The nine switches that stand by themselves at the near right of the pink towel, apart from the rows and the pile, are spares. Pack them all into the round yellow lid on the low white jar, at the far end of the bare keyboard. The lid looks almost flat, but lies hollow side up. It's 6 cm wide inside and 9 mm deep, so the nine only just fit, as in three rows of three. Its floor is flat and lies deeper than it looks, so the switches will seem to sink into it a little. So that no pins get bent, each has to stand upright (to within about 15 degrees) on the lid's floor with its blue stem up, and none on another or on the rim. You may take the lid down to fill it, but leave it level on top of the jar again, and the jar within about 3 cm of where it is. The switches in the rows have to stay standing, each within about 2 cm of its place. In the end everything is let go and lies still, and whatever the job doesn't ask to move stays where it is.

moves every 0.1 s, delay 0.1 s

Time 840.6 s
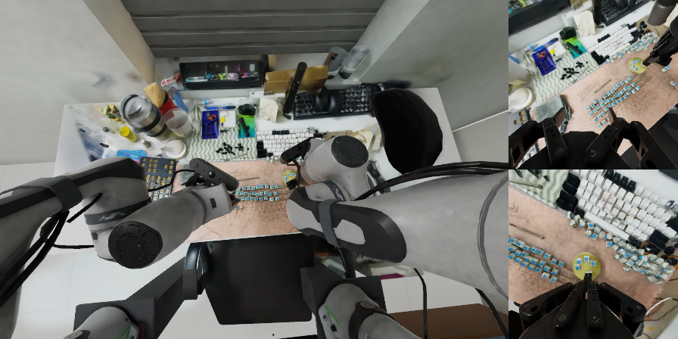C577 R548671279499600500586501550003e566509222 L482651271522591535585500448088e430506197

R505507514
R504507514
R502507513
R501507512
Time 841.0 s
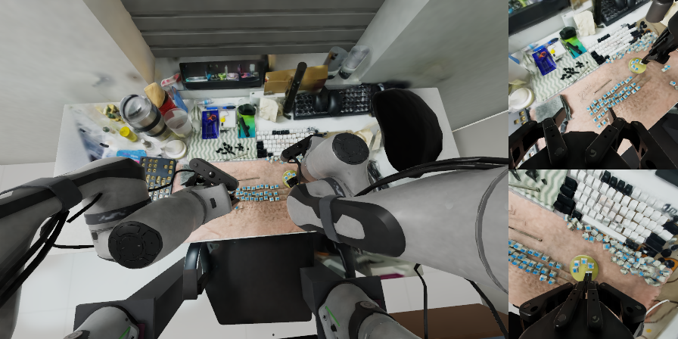C577 R548671281499600500586501550003e566509223 L482651271522591535585500448088e430506197

R502508510
R502508508
R503508507
R503508506
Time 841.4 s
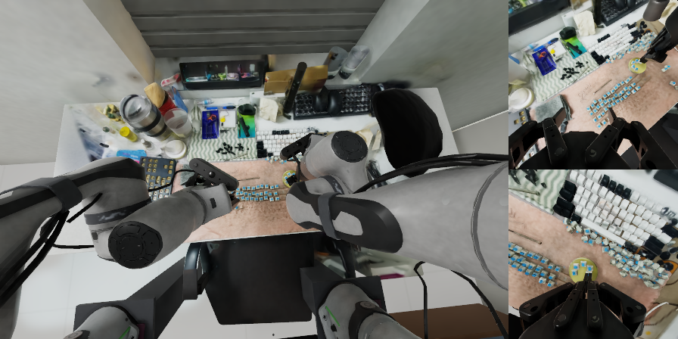C577 R548671282499600501586501550003e566510224 L482651271522591535585500448088e430506197

R503507506
R503507505
R503506505
R502505503
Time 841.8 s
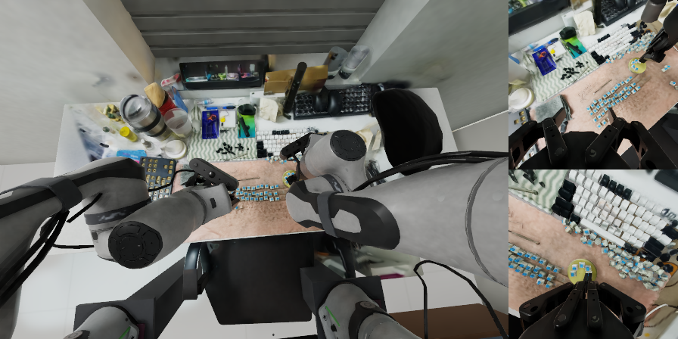C577 R548672284500600501586500552003e566511225 L482651271522591535585500448088e430506197

R501503501
hold
R499499499
R499498498
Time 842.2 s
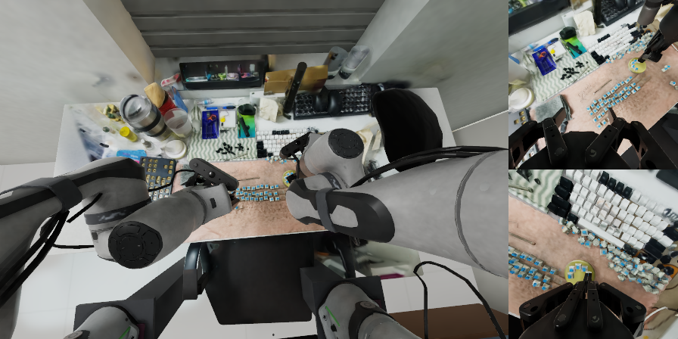C577 R549673284500600500585500552003e565512226 L482651271522591535585500448088e430506197

R499498498
R499498498
R499498498
R499498499
R499498499
R499498499
R499498499
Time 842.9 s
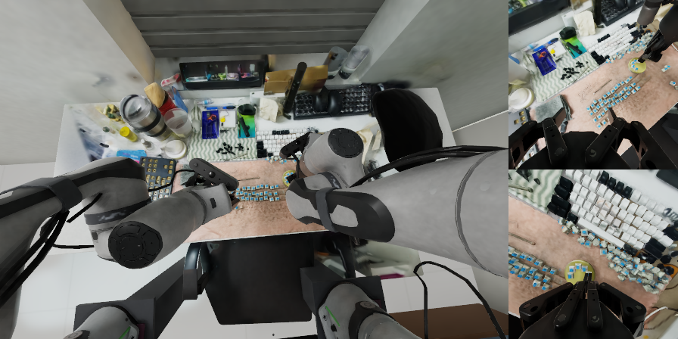C577 R549673284500600500586500552003e565512226 L482651271522591535585500448088e430506197

R499498499
R499498499
R499498499
R499498499
R500499499
R500499499
hold
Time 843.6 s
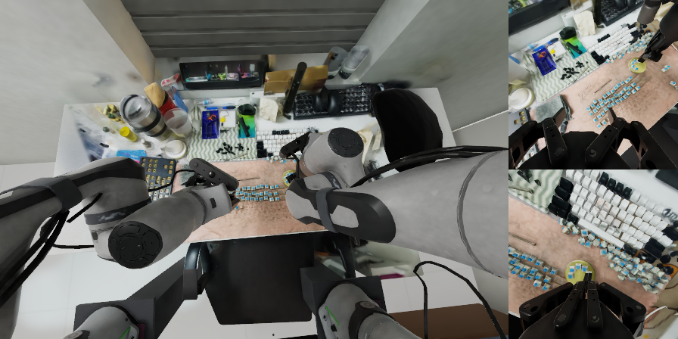C577 R549673284500600500586500551003e565511226 L482651271522591535585500448088e430506197

hold
R500497499500500500516
R500495500500500500516
R500490500500500500514
R500486500
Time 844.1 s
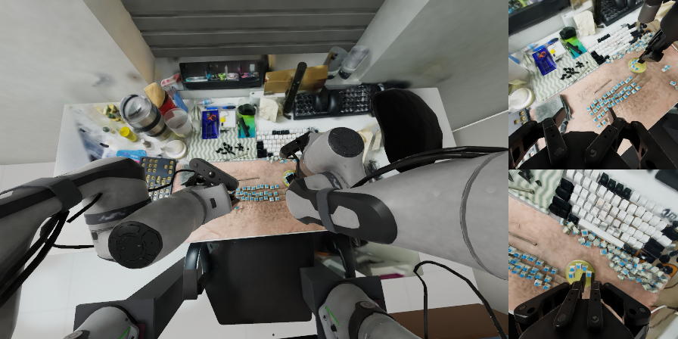C577 R549672284500600500586500551019e566511225 L482651271522591535585500448088e430506197

R500483500
R500482499
R505488488500501500500
R509494477500503500500
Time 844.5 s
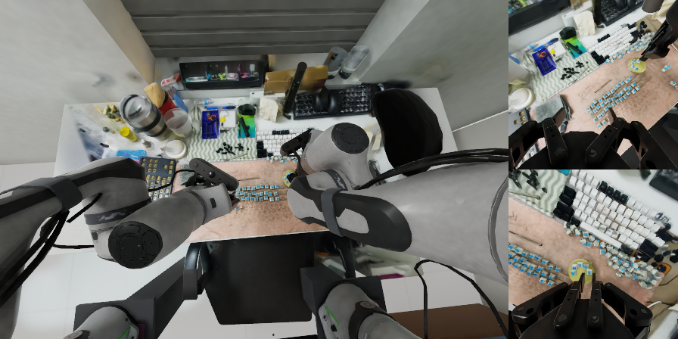C577 R548667284500600500586500551019e567508222 L482651271522591535585500448088e430506197

R514500464500505500500
R517502458501506500500
R518502459502507501500
R519502459503507501500
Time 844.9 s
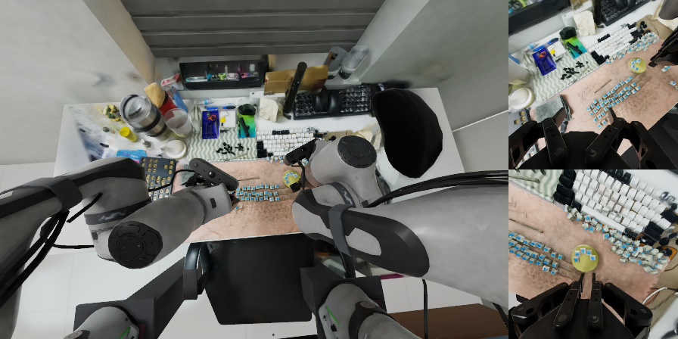C577 R552668272501600497588501547019e568505218 L482651271522591535585500448088e430506197

R520501459503508501500
R520500460503509501500
R515499473503507501500
R514498478504506501500
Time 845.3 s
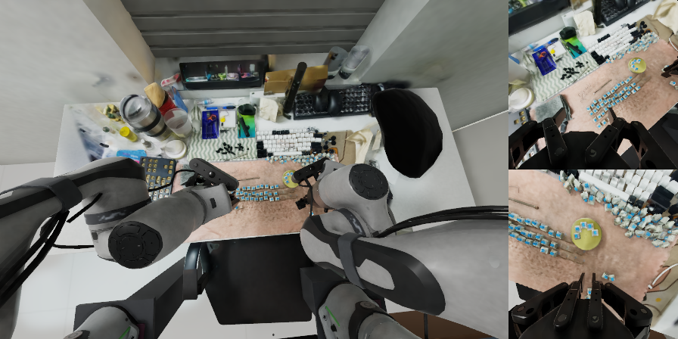C577 R557670259501600497591501542019e569503214 L482651271522591535585500448088e430506197

R512498482504506501500
R512499483503506501500
R511499484503505501500
R509498488503505501500
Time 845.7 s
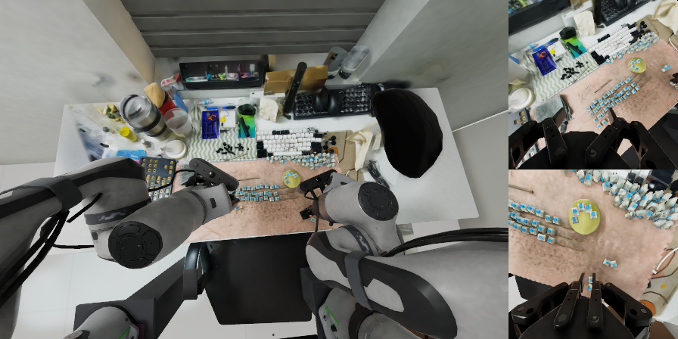C577 R560670252501600497592500538019e570502212 L482651271522591535585500448088e430506197

R507498492503504501500
R506500496503503501500
R504503500504503501500
R504506501504503501500
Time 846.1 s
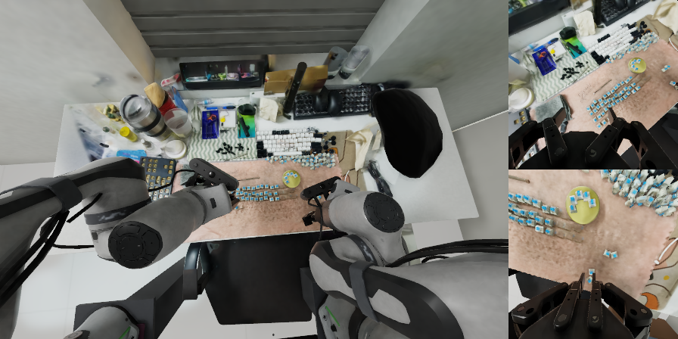C577 R561670248501600497593500536019e571502211 L482651271522591535585500448088e430506197

R504508501503502500500
R504510501
R503509503
R503508505
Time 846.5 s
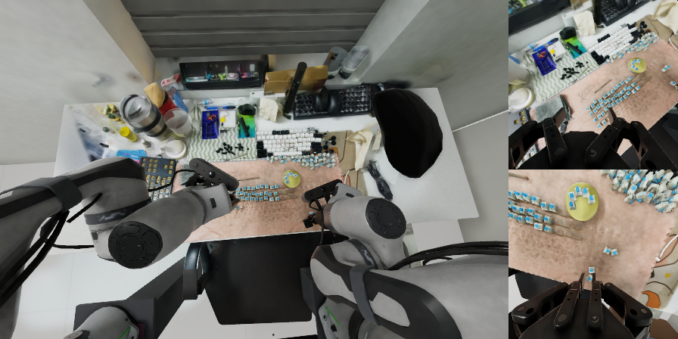C577 R562671246501600498593500536019e571502212 L482651271522591535585500448088e430506197

R502506506
R502505507
R502505507
R502505507
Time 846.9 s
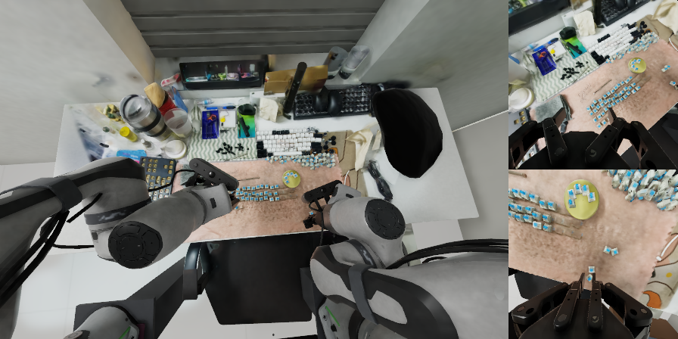C577 R562671247501600498594500535019e571503213 L482651271522591535585500448088e430506197

R501505505
R501504504
R500503503
R500501503
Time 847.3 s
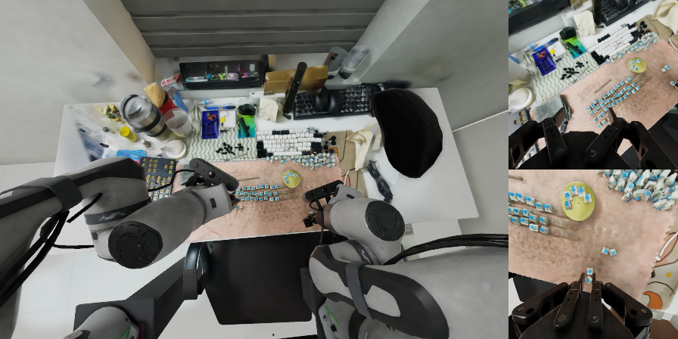C577 R562672247501600500594499534019e570503215 L482651271522591535585500448088e430506197

R499500503
hold
hold
hold
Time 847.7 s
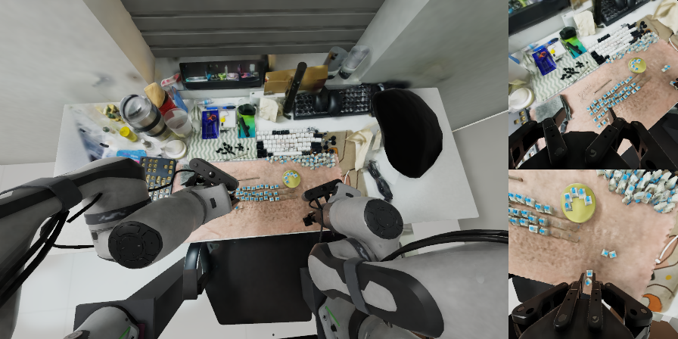C577 R562673248501600500594499535019e570504216 L482651271522591535585500448088e430506197

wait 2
R501501499
R501503498
R501505498
R501506499
R501506500
R501505501
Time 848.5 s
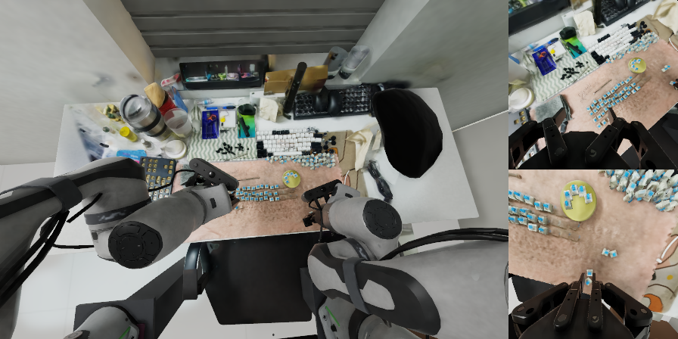C577 R562674248501600500594499535019e569504216 L482651271522591535586500448088e430506197

R500504502
R500503502
R500502502
R500501502
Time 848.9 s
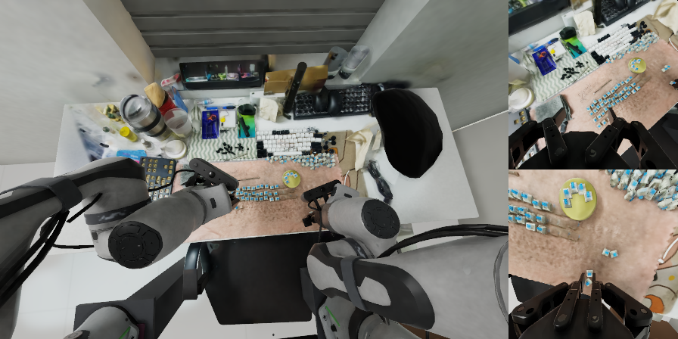C577 R562674248501600499594499535019e569505218 L482651271522591535586500448088e430506197

R501501501
hold
hold
hold
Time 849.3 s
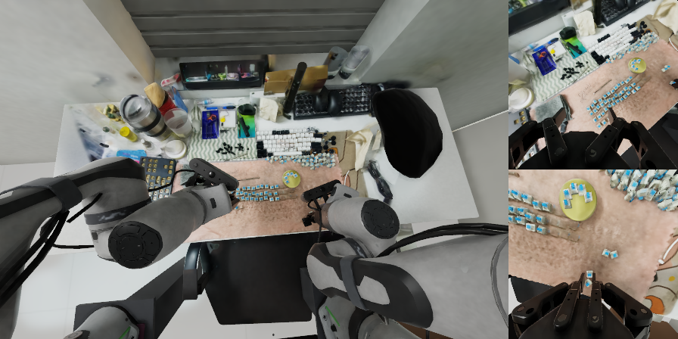C577 R562675248501600500594499535019e569505218 L482651271522591535586500448088e430506197

hold
hold
hold
hold
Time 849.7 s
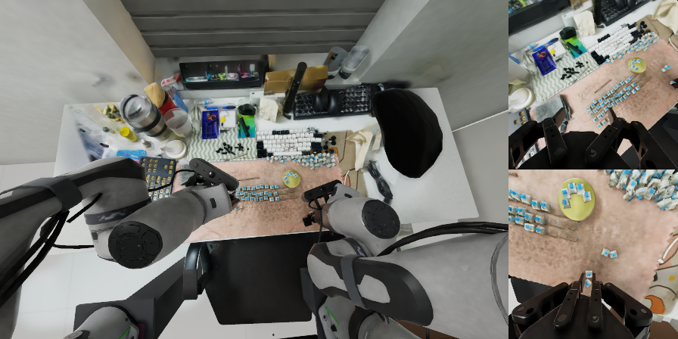C577 R562675248501600500594499534019e570506218 L482651271522591535586500448088e430506197

R499500500500500501482
R499500500500500501482
R500500500500500500485
R501500500500500500495
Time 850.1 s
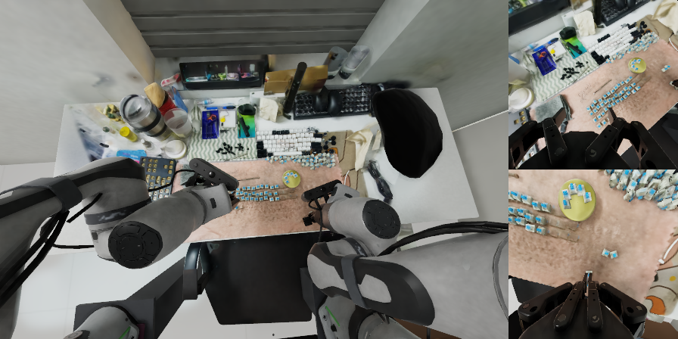C577 R562675248500600500594500534005e570506218 L482651271522591535586500448088e430506197

hold
hold
hold
hold
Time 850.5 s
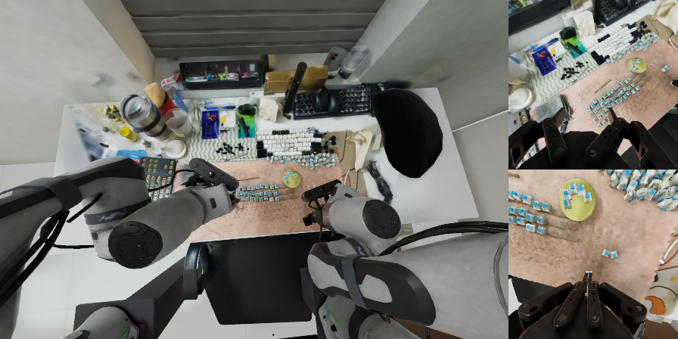C577 R562675248500600500594500535005e570506218 L482651271522591535586500448088e430506197

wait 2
R500492500
R500485500
R496477505500499500496
R493471508500497500496
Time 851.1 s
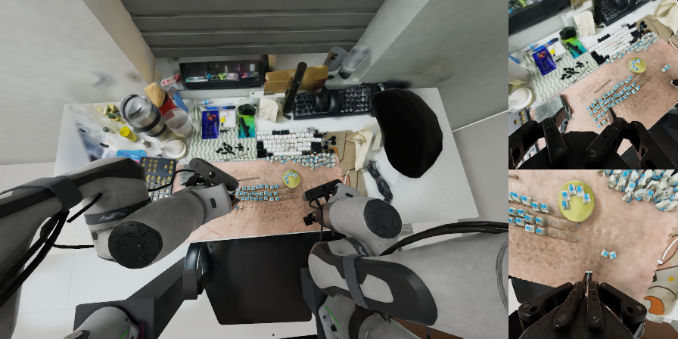C577 R563674249500600500594500534005e570505217 L482651271522591535586500448088e430506197

R486474519499495500496
R480479529499493500496
R478485533499493500496
R477490537498493500496
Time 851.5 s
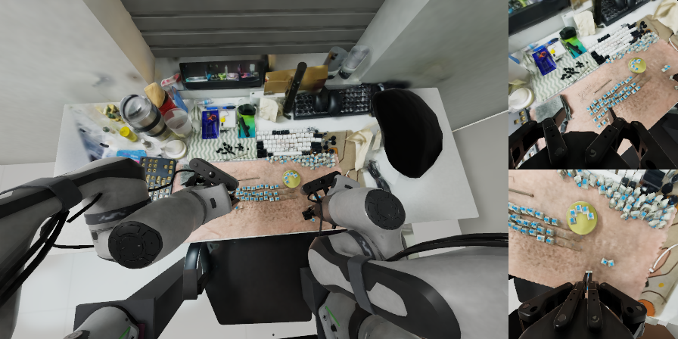C577 R558668257500600502592499539005e570502212 L482651271522591535586500448088e430506197

R477493538498493499496
R477496538498493499496
R476499539498492499496
R476501537497492499496
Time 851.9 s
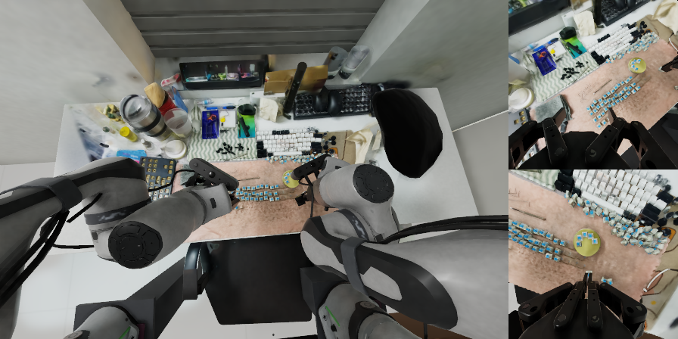C577 R552665268500600503589499545005e569503213 L482651271522591535586500448088e430506197

R478502534497493499496
R481506527497495499496
R483509521497496499496
R487509512497497499496
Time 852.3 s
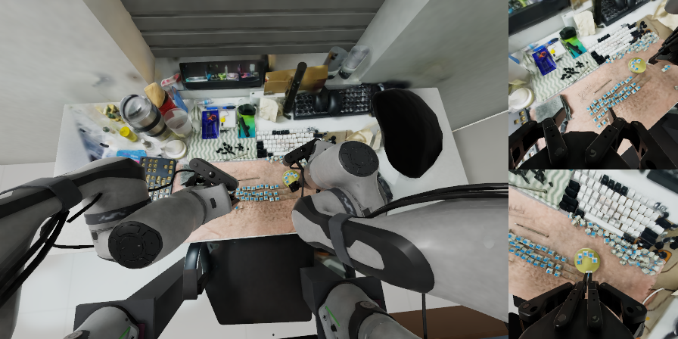C577 R548666278500600503587499549005e567505217 L482651271522591535586500448088e430506197

R490509505497498499496
R492509500497498499496
R493509498497498499496
R493510498
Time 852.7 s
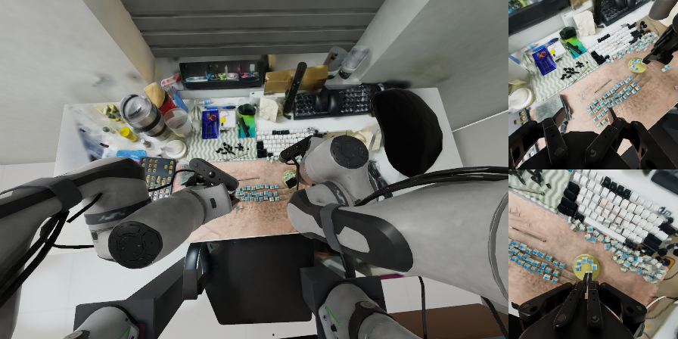C577 R547669280501600502587499550005e565508221 L482651271522591535586500448088e430506197

R493510499
R493510500
R493507500
R492504503
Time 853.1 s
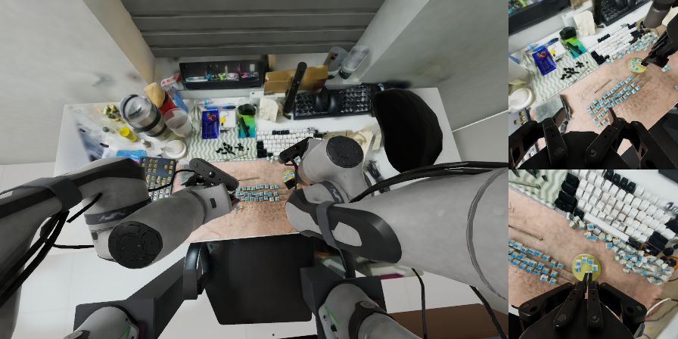C577 R547672279501600500586499550005e565509223 L482651271522591535586500448088e430506197

R491502504
R490501506
R490500505
R490501504
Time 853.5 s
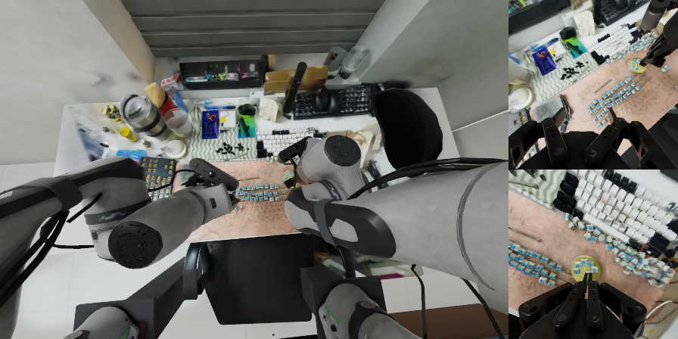C577 R547673281501600500586499550005e564510224 L482651271522591535586500448088e430506197

R491501502
R492501500
R492501500
R492500500
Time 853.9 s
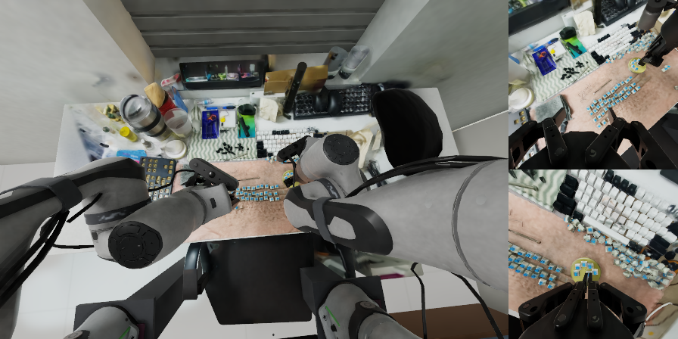C577 R546673281501600500586499551005e564511225 L482651271522591535586500448088e430506197

R493500500
R495500499
R498500499
hold
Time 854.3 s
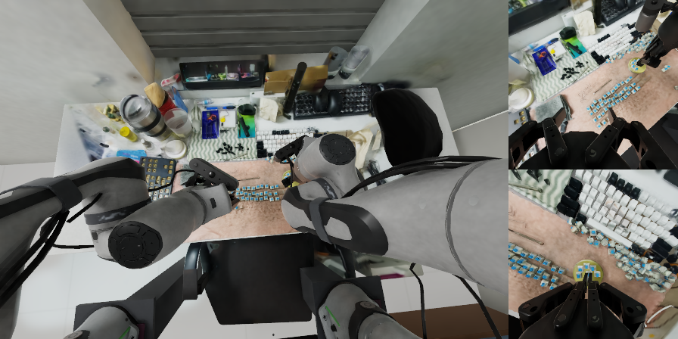C577 R545673281501600501586499552005e563511225 L482651271522591535586500448088e430506197

hold
hold
hold
hold
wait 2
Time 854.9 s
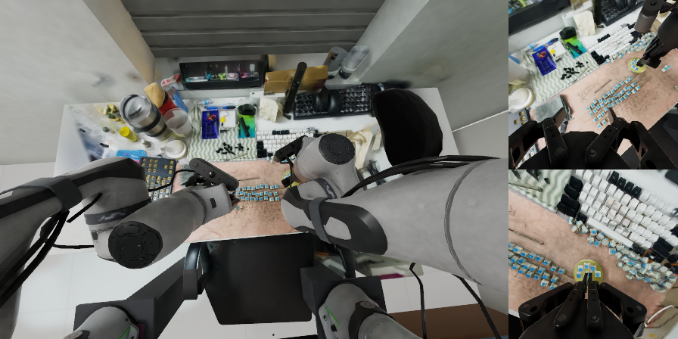C577 R545673281501600500586499552005e563511225 L482651271522591535586500448088e430506197

R500497500500501501514
R500495500500501501514
R500490500500500501514
R500484500
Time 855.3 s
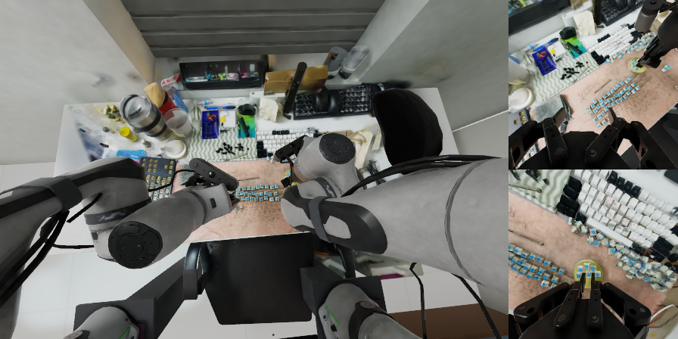C577 R545673281501600500586499550019e563511224 L482651271522591535586500448088e430506197

R501480500
R501477499
R506482488500497500500
R512487476499494500500
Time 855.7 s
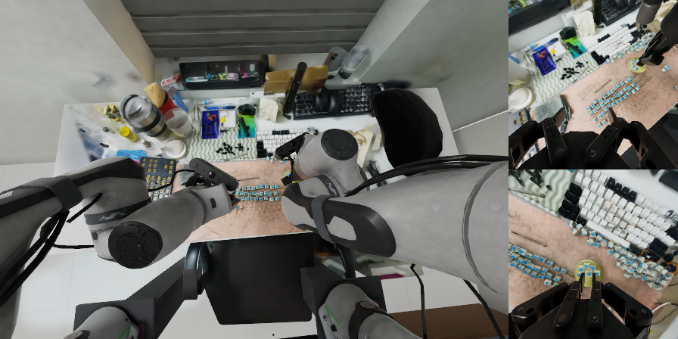C577 R544669282501600500586500550019e564509222 L482651271522591535586500448088e430506197

R518493462499489500500
R523495453498486500500
R524495453499485501500
R524494454500484501511
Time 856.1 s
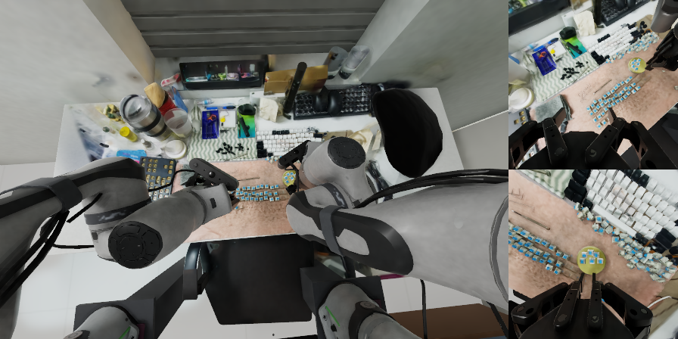C577 R549670271501600495581502559019e567507219 L482651271522591535586500448088e430506197

R525494455501483501511
R524494454501483501509
R524494454501482501500
R523494456501483502500
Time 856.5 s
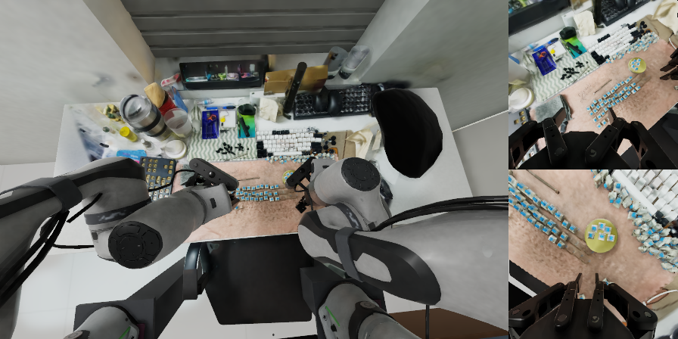C577 R556671258502600492571505570030e570504216 L482651271522591535586500448088e430506197

R520493461502485502500
R516493469502487501500
R513495475503491501500
R511497480503494501500
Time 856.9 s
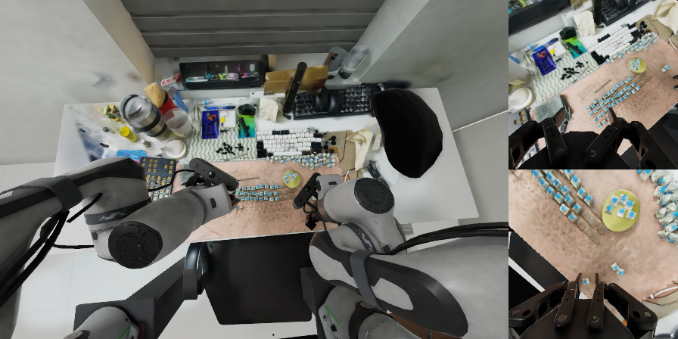C577 R560671247502599490563507577030e572503213 L482651271522591535586500448088e430506197

R511499484504496501500
R511499487504497501500
R508498491504497501500
R505500495503497501500
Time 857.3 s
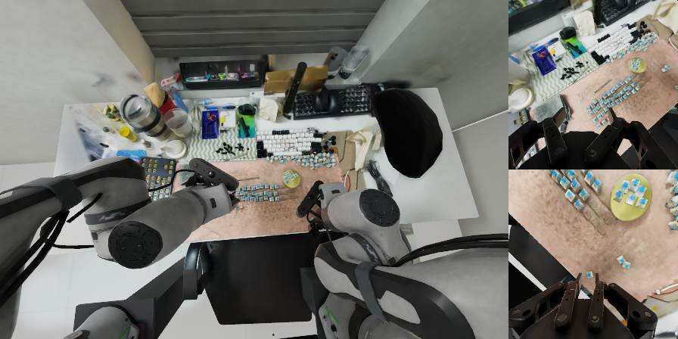C577 R563672243502599490562507578030e573502213 L482651271522591535586500448088e430506197

R502503498504497501500
R501505500504497501500
R501507499503497501500
R501509498502498501500
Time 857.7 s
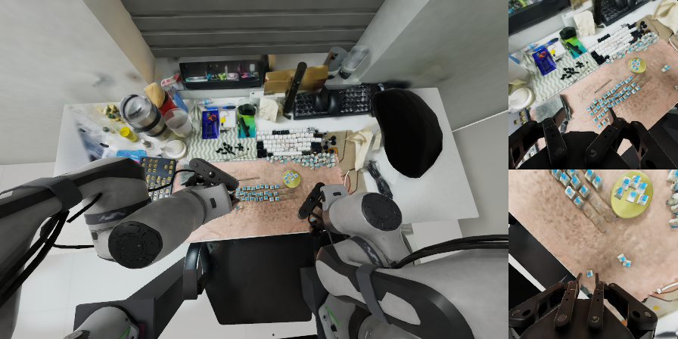C577 R563673243502600491562506578030e572503214 L482651271522591535586500448088e430506197

R501507499502498501500
R501505501503498501500
R501502502503498501500
R501501503503498501500
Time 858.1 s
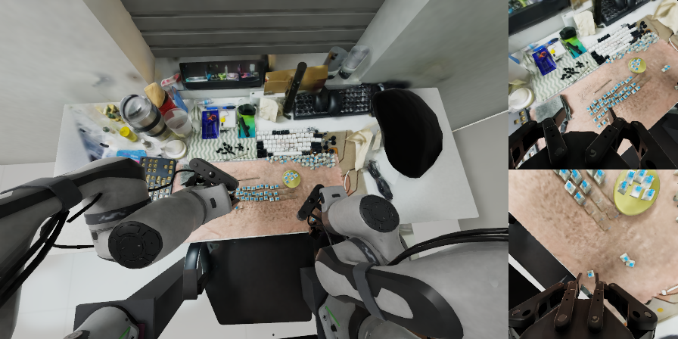C577 R563675242502600491562506578030e572504216 L482651271522591535586500448088e430506197

R500500503503497501500
R500500503503497501500
hold
hold
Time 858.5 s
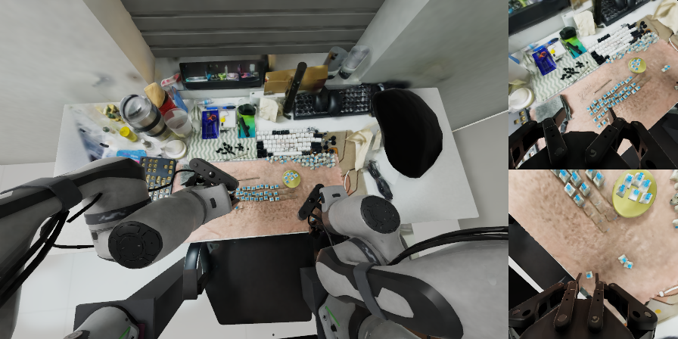C577 R563675243501600493561505579030e572504217 L482651271522591535586500448088e430506197

R500500497
R500500497
hold
hold
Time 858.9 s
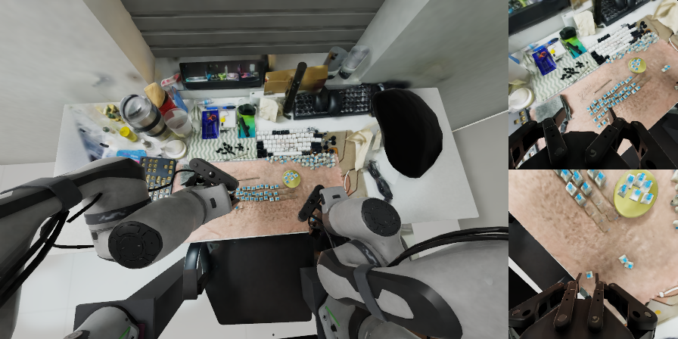C577 R563675242501600493560505580030e572505217 L482651271522591535586500448088e430506197

hold
hold
hold
R500499501500500500470
R500499501500500500470
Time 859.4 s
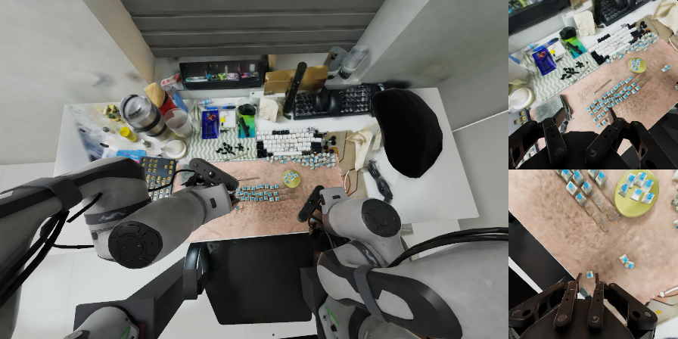C577 R564675242501600493560505580027e572505217 L482651271522591535586500448088e430506197

R500499501500500500473
R500499501500501500484
R500499501500501500494
R500499501500501500495
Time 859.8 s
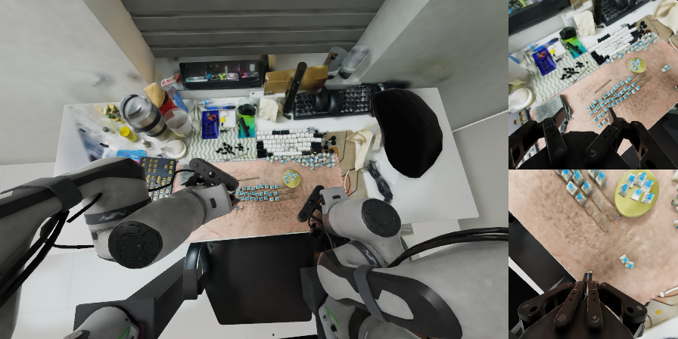C577 R564675242501600493560505580005e572504217 L482651271522591535586500448088e430506197

R500499501500501500495
R500499501500501500495
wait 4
R500492500499500499495
R500485500
R496478507499505499495
R491473514500510500495
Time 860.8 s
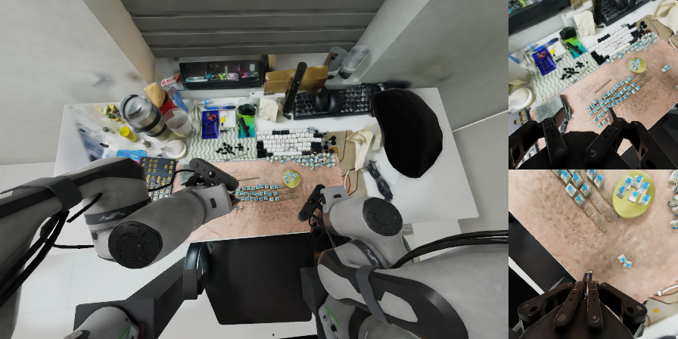C577 R564673243502600493561504579005e573503214 L482651271522591535586500448088e430506197

R485478525500515500495
R481485533500519500495
R480493533499518500495
R478498535498519500495
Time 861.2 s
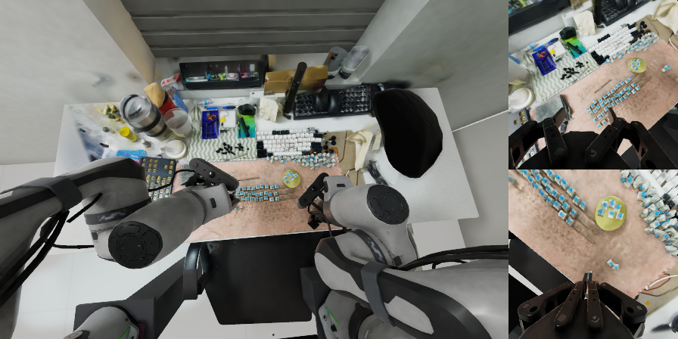C577 R560666253500600496573503569005e574500208 L482651271522591535586500448088e430506197

R476502536497520500495
R476505534497519500495
R475508532496518500495
R477510528496516500495
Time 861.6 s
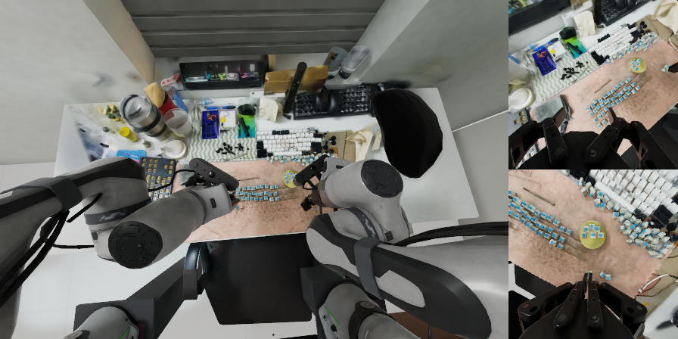C577 R555664265499600497584503554005e572501210 L482651271522591535586500448088e430506197

R479510524496515500495
R482510520496513500495
R485510515497511500495
R489510509497507500495
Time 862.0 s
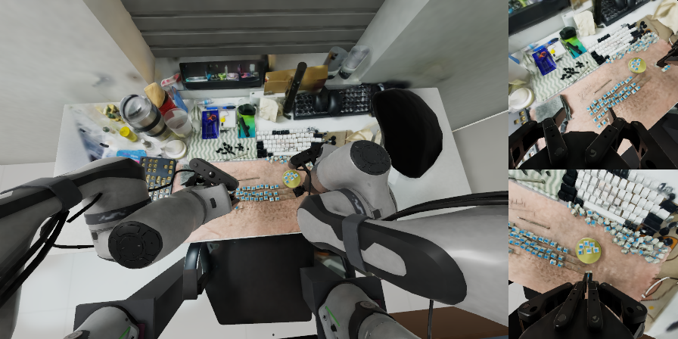C577 R550664273498600496590504542005e571503214 L482651271522591535586500448088e430506197

R490511506497505500495
R491512504496504499495
R491513504496503499495
R490513505497503499495
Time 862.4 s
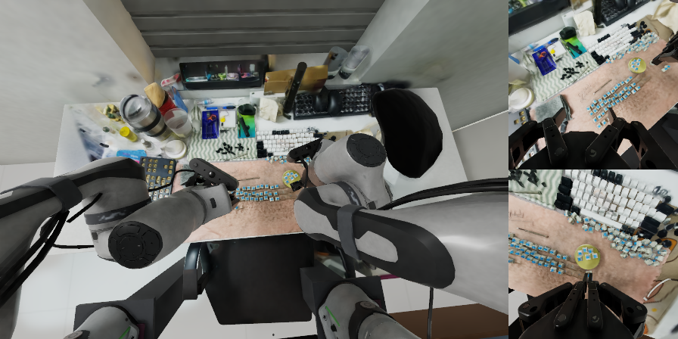C577 R549664275497600496592504539005e570504216 L482651271522591535586500448088e430506197

R490513505497503499495
R491513504497503499495
R493512502497502499495
R494511499497501499495
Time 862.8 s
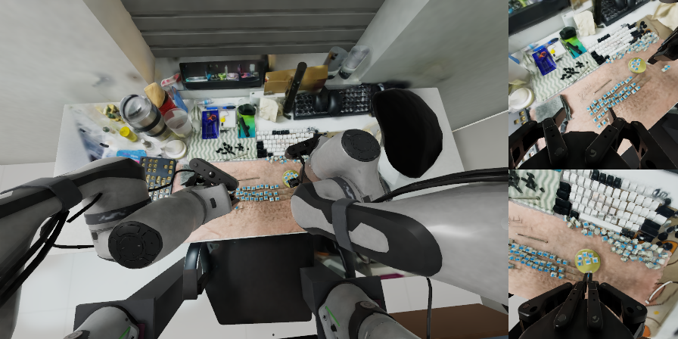C577 R548665278497600496593504537005e569505218 L482651271522591535586500448088e430506197

R495510498497501499495
R495509497497501499495
R495509496497501500495
R495509496497500500495
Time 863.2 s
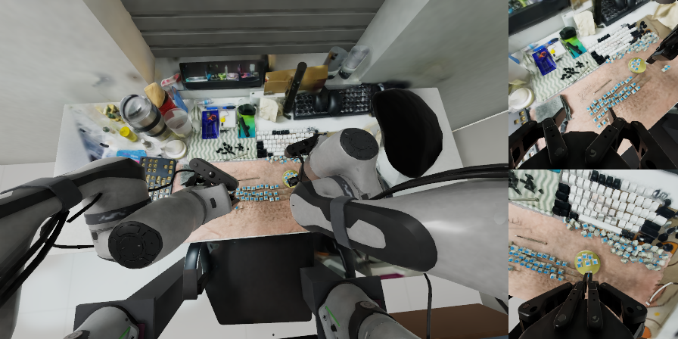C577 R548666278497600496593504537005e569506219 L482651271522591535586500448088e430506197

R496508497
R497506498
R498503499
hold
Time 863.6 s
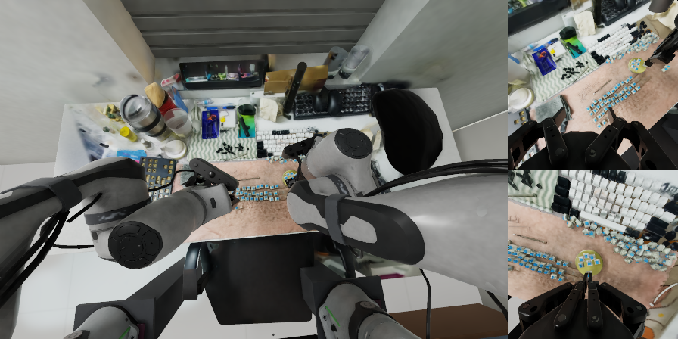C577 R546668277497600494593505536005e568507220 L482651271522591535586500448088e430506197

hold
R501498500
hold
hold
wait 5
